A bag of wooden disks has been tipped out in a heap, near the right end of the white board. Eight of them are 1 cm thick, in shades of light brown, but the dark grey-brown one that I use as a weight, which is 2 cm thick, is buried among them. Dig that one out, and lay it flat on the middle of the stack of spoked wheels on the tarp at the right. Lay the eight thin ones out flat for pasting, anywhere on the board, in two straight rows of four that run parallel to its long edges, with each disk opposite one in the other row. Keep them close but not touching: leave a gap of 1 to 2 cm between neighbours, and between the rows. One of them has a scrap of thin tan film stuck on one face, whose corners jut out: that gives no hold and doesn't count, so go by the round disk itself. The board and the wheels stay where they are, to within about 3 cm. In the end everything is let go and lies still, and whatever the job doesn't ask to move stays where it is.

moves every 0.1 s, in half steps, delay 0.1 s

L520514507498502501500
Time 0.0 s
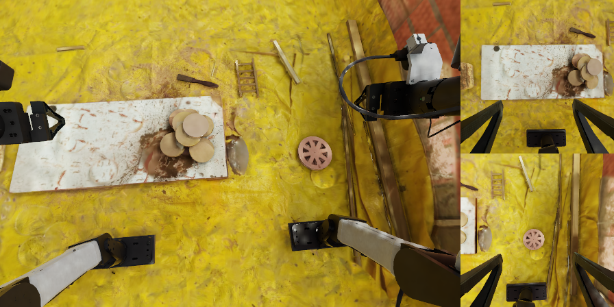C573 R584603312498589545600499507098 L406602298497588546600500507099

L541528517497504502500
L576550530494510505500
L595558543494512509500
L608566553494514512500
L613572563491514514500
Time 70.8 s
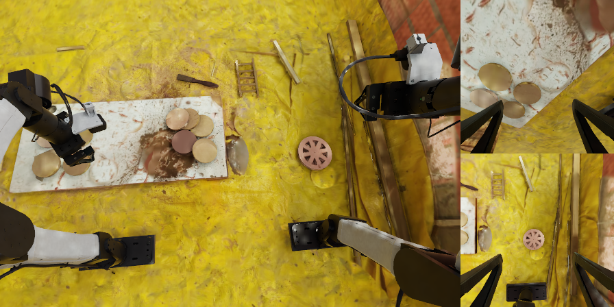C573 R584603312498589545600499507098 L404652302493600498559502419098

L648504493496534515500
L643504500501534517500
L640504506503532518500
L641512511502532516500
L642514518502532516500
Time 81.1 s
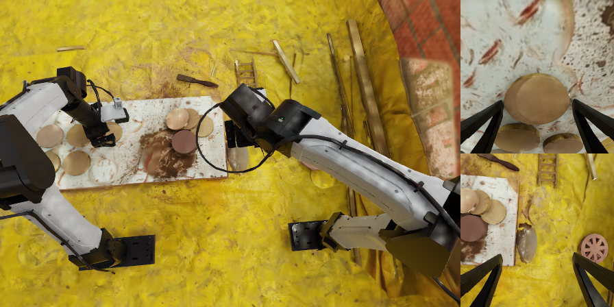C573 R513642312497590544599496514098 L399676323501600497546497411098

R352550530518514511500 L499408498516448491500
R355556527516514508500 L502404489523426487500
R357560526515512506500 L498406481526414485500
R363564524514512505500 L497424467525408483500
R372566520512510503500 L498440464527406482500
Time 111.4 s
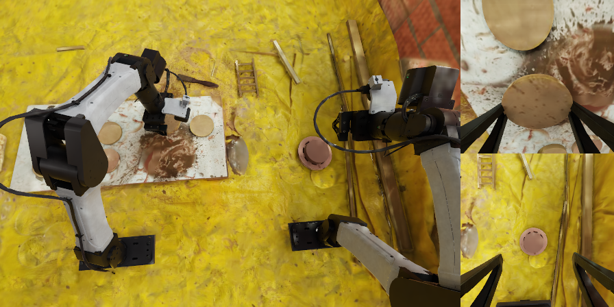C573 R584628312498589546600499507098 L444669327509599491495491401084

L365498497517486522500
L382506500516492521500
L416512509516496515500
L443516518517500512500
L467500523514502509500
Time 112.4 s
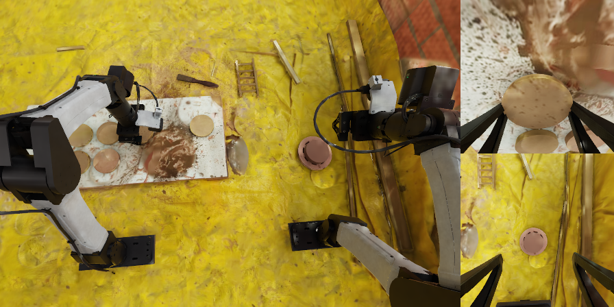C573 R584628312498589546600499507098 L426678324500600495503495400084

L478478511506500505500
L484480509505500504500
L493484508
L499490506
L501494504
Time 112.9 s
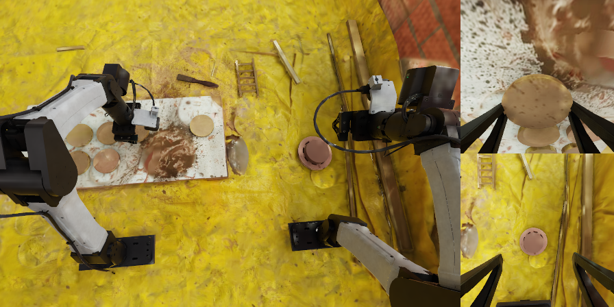C573 R584628312498589546600499507098 L423675325498600498503498400084

L501496502
hold
hold
hold
hold
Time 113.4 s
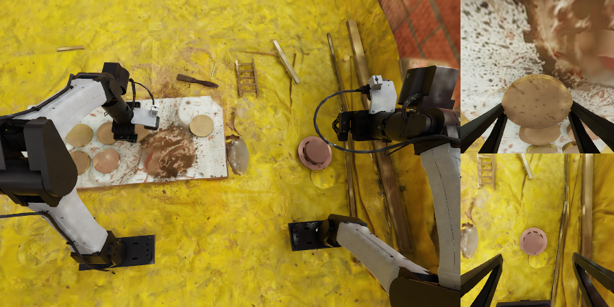C573 R584628312498589546600499507098 L423675325498600498503498400084

hold
L504508502
L507516502
L505518504
L505520504
L506520501
L506520501
L506520498
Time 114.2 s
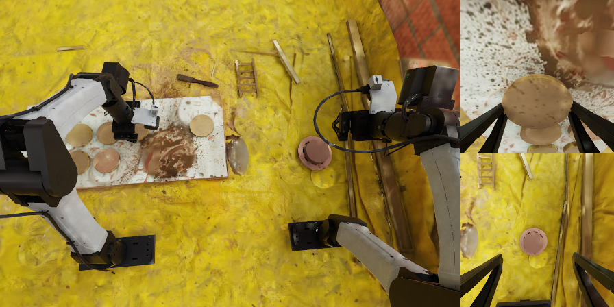C573 R584628312498589546600499507098 L423675326498600499503499400084

L506520498
L506520498
L505520496
L502520493
L503520490
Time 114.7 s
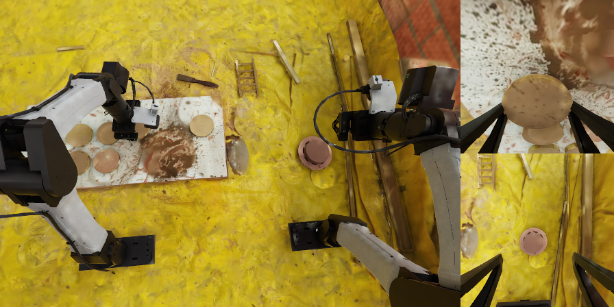C573 R584628312498589546600499507098 L423675327498600500503500400084

L503516490496500501516
L502508493497500500516
L502480499500500500511
L500456500
L511416502500488497500
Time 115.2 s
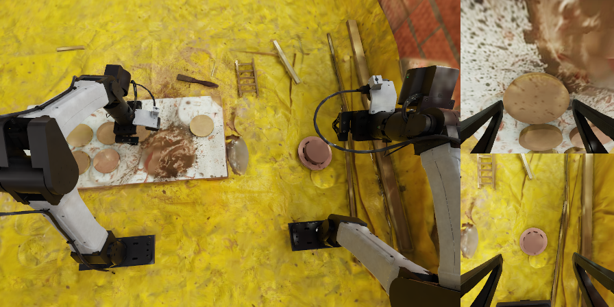C573 R584628312498589546600499507098 L423677325497600497503497400098

L522376506504478495500
L570378510507462492500
L614396504507450490500
L650438499506438485500
L660468499505430484500
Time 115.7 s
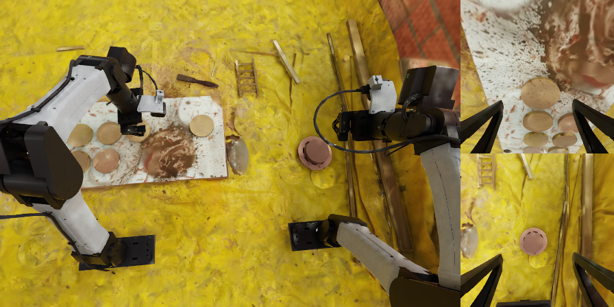C573 R584628312498589546600499507098 L438662329500600501521501402098

L655486505505422481500
L649494518507418482500
L644506524505422484500
L641510526506428485500
L612516525508444487500
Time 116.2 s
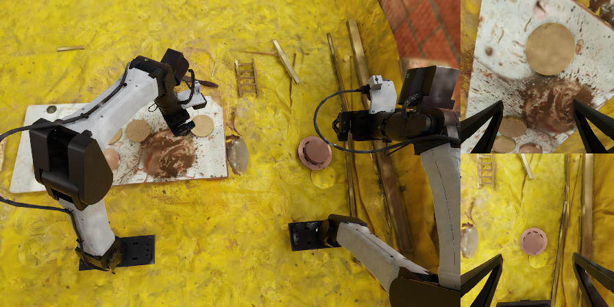C573 R584628312498589546600499507098 L469664329505600504557500418098

L581520524507456490500
L541510521506472491500
L517498525507480492500
L508486524508488494500
L507482522508494494500
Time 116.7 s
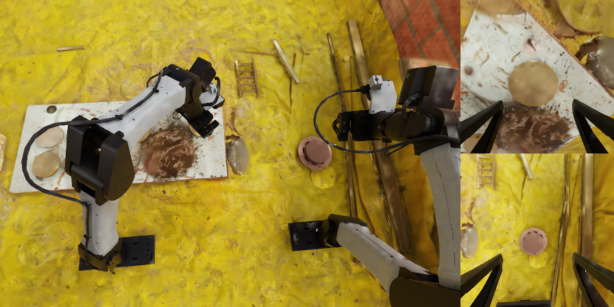C573 R584628312498589546600499507098 L479669329507600505570499429098

L506482521506496495500
L505482519506498495500
L504486515505498496500
L499496508
L498498504
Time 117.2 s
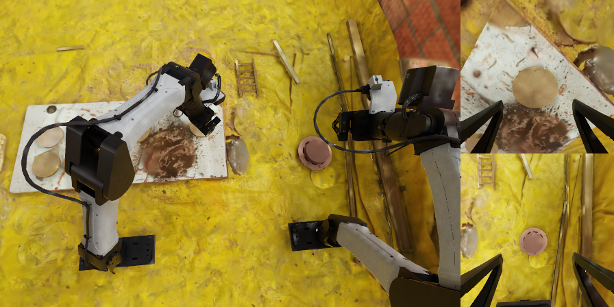C573 R584628312498589546600499507098 L480667331508599508571499430098

L498498504
hold
hold
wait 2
L501520502
L501538504502500499500
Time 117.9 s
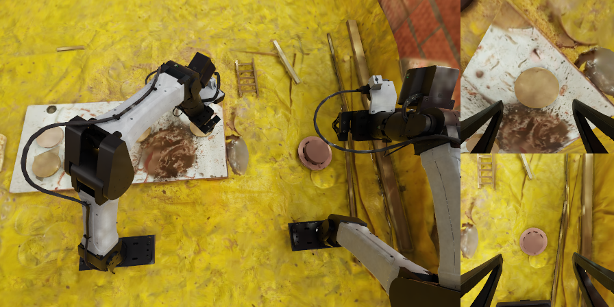C573 R584628312498589546600499507098 L480667332509599508571499430098

L501546504
L500548500
L500540500
L500532500
L498534497
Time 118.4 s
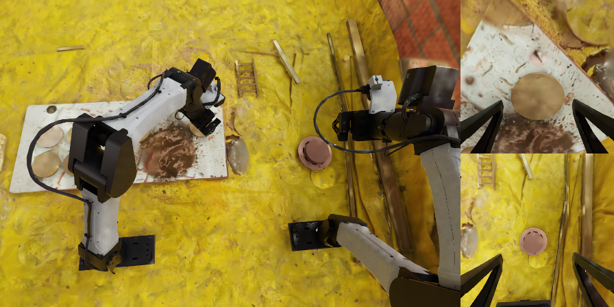C573 R584628312498589546600499507098 L480673333510599509572500430098

L497538492
L496532491
L497522492
L499514496
L498512494
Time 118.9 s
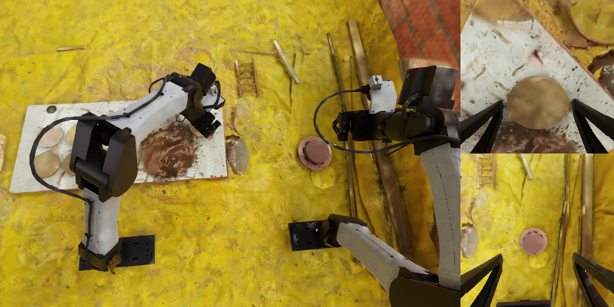C573 R584628312498589546600499507098 L480676333510599510572500430098

L497512492498500501496
L497510492
L498506494498500501495
hold
L499500498500500500483
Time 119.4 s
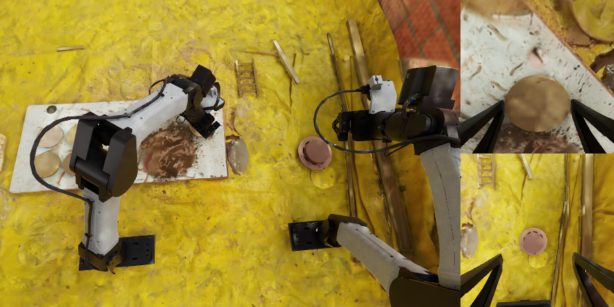C573 R584628312498589546600499507098 L480678332509599509572499430093

L499500498500500500484
L500498500500500500491
L500498500500500500494
L500498500500500500494
L500498500500500500494
L500498500500500500504
hold
L500482500
L500466500
L491440494
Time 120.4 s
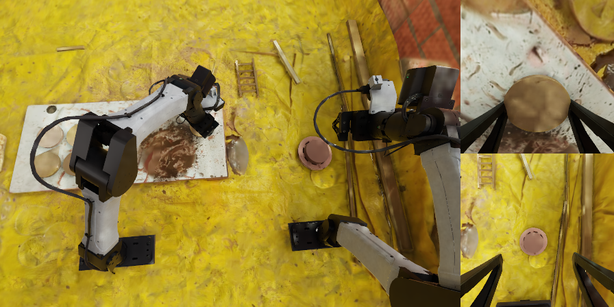C573 R584628312498589546600499507098 L480678331509599508572499430084

L484414492502498499500
L449410476504492499500
L418406462506488498500
L381426440506482498500
L364452433506480498500
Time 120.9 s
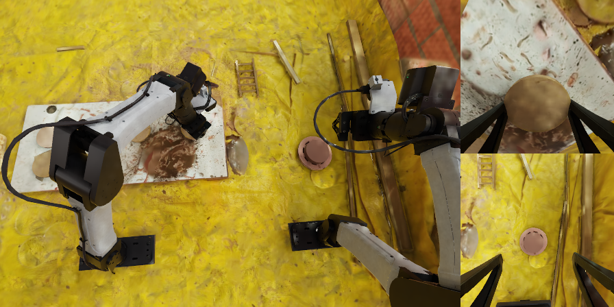C573 R584628312498589546600499507098 L468668324507600506576498435084

L360476428504480499500
L365484434507480500500
L376488443510484497500
L383490448512488499500
L401498459512492499500
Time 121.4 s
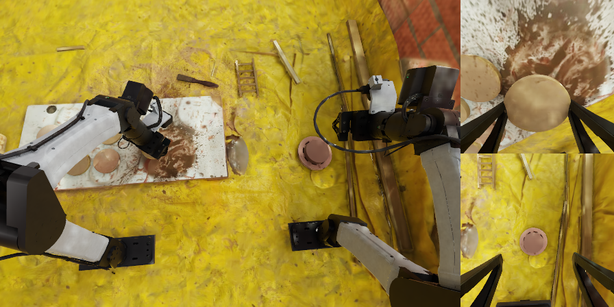C573 R584628312498589546600499507098 L438669306505600504587497450084

L417508467512496499500
L449520483512502499500
L472528496510506497500
L493514510512508499500
L501500517512508499500
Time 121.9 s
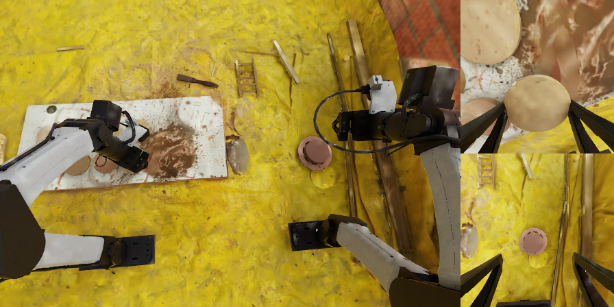C573 R584628312498589546600499507098 L426674299505600505589498454084

L502494516509506498500
L501492512506504498500
L500494507504504499500
L502494506
L501494504
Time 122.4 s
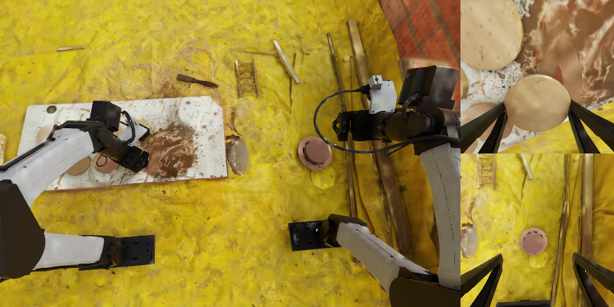C573 R584628312498589546600499507098 L426674300505600507588499453084

L501494504
L500494503
L500494503
L500494503
L500494503
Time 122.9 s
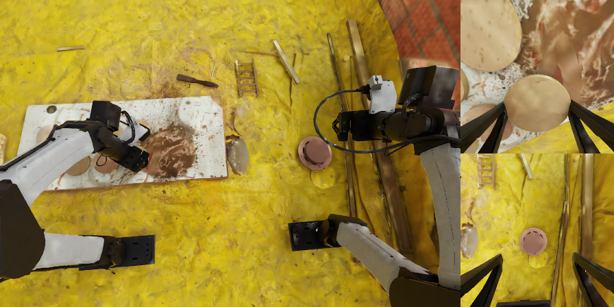C573 R584628312498589546600499507098 L426674300506600507588499452084

L500496503
hold
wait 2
L502510506
L503520508
L503522508
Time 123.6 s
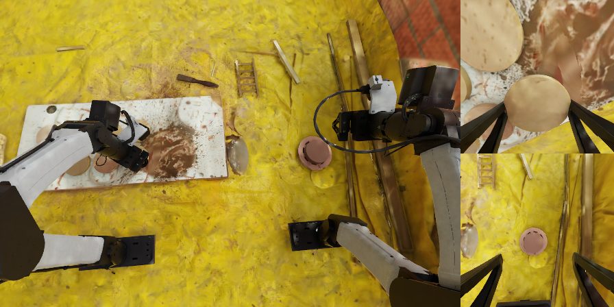C573 R584628312498589546600499507098 L426674301506599509588500452084

L504526502
L504526495
L503524490494500499500
L503522490493500500500
L503520490493500500500
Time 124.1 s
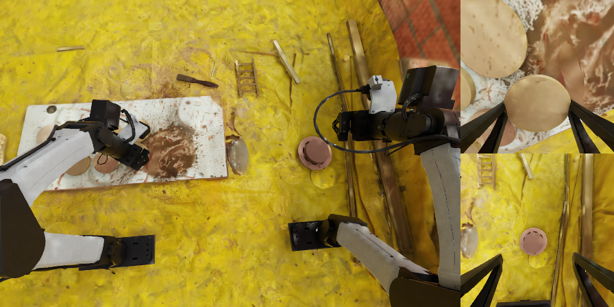C573 R584628312498589546600499507098 L427674303506599512588501452084

L503520490493500500500
L503520490493500500500
L503516490494500499500
L502510493
L502504496497500500516
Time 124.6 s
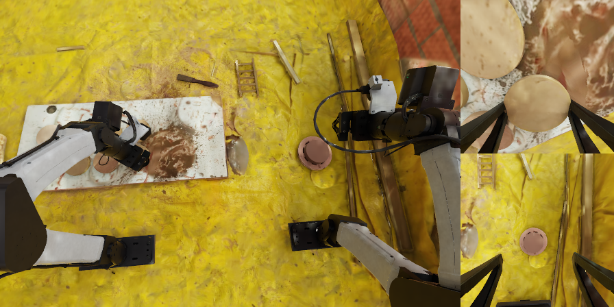C573 R584628312498589546600499507098 L427677302506599509588499452084

L502502499500500500516
L502476499500500500511
L502452499
L490408497506490498500
L478366501518480497500
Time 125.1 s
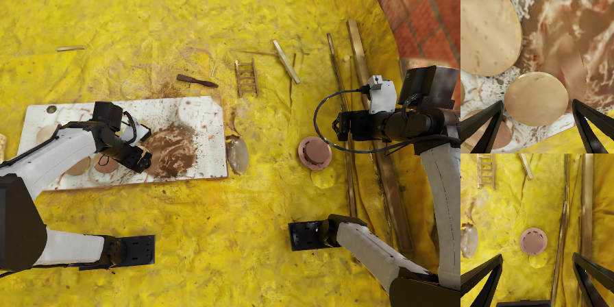C573 R584628312498589546600499507098 L427674301506600507588498452098

L462336496526464495500
L445330487531454494500
L435336477530446493500
L435342471530444490500
L435346471530446490500
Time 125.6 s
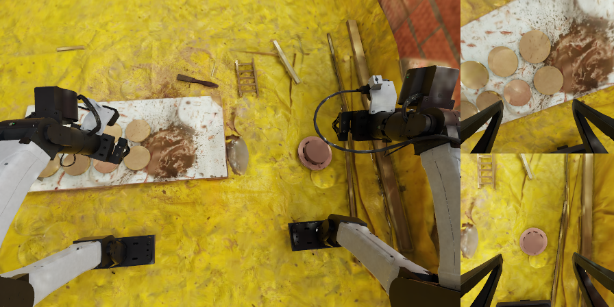C573 R584628312498589546600499507098 L416643302503595532598504478098

L438348472528448491500
L448368474521458491500
L457388477517468492500
L477432480508482494500
L491464482505490496500
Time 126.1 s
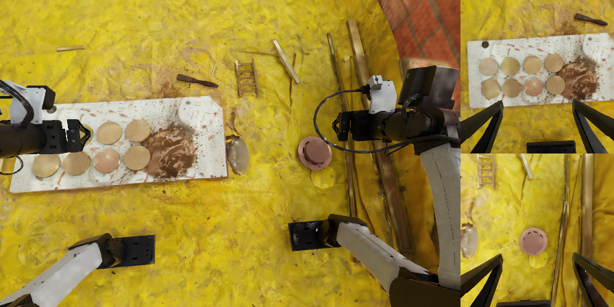C573 R584628312498589546600499507098 L406619300497589546600501505098

L500484487
L498484491
L498484494
L496482495
L498484497
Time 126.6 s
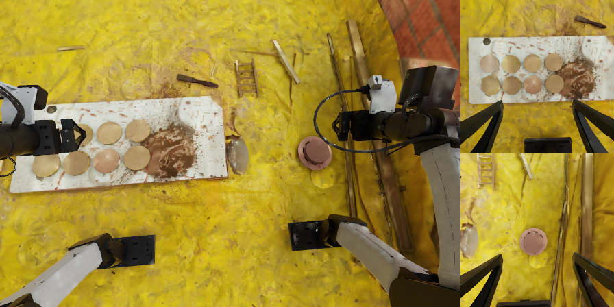C573 R584628312498589546600499507098 L406619298498589545600499507098

L496486498
L498490501
L498494501
L498496501
hold
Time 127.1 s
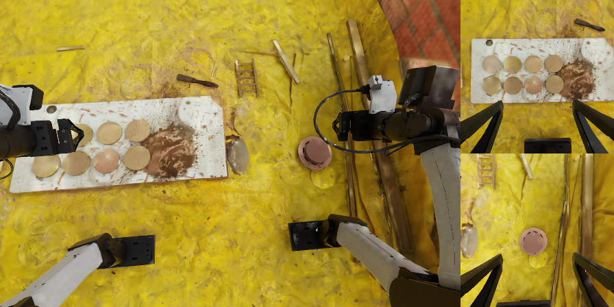C573 R584628312498589546600499507098 L406617298497588547600500507098

hold
hold
hold
hold
hold
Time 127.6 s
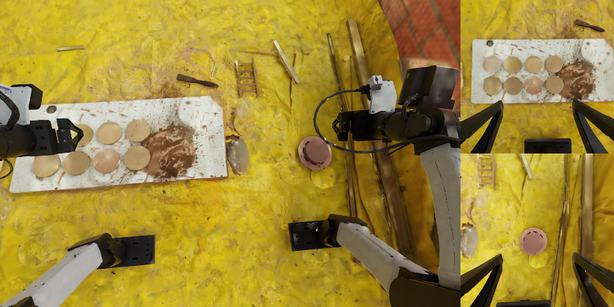C573 R584628312498589546600499507098 L406617298497588547600500507098

hold
hold
hold
hold
hold
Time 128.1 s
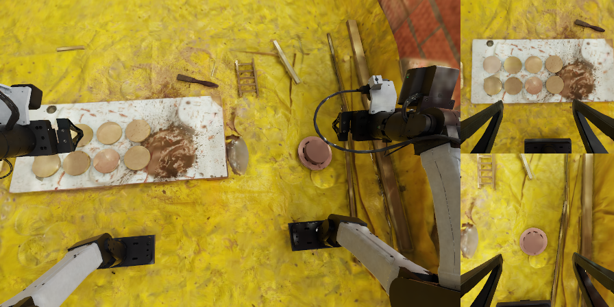C573 R584628312498589546600499507098 L406617298497588547600500507098

hold
hold
hold
hold
